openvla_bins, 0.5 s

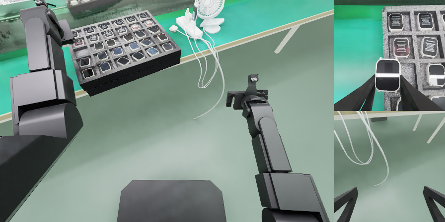R 320 -77 635, 13 -47 87, 99 -2 -16, 99. L -398 -269 583, -24 -6 97, 91 -36 20, 37. Base. Camera 428, 0 -50 -87

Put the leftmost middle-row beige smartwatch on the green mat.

128 128 128 128 128 128 253 87 148 119 128 130 130 67 128 128 128
